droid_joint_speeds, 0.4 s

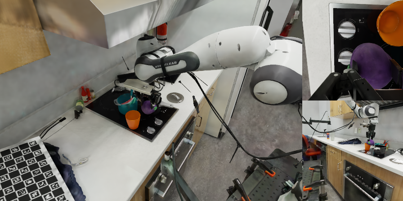R joints 28 38 -18 -80 12 115 78, 695 188 125, -2 0 -100, 93 36 -2, 53. Camera 106 634 722, 62 -50 -61, -62 -78 1

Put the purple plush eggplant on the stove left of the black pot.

[-0.01, 0.13, 0.02, 0.00, 0.04, 0.12, 0.02, 0.84]
